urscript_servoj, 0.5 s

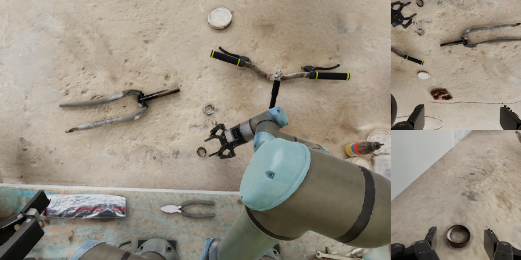R joints 70 -53 123 -119 -52 35, 405 -8 56, -27 76 -59, 94 34 0, 58. L joints 74 -140 102 -92 -83 -14, 268 273 691, 65 -5 -76, -1 100 -6, 88. Camera 304 -3 1027, 18 6 -98, 1 -100 -5
servoj([1.2167, -0.9181, 2.1467, -2.0798, -0.9162, 0.6192]) # right
rq_move(86) # right
servoj([1.2894, -2.4466, 1.7748, -1.6120, -1.4412, -0.2470]) # left
rq_move(0) # left

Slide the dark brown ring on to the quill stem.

servoj([1.2240, -0.9072, 2.1521, -2.0990, -0.9109, 0.6261]) # right
rq_move(85) # right
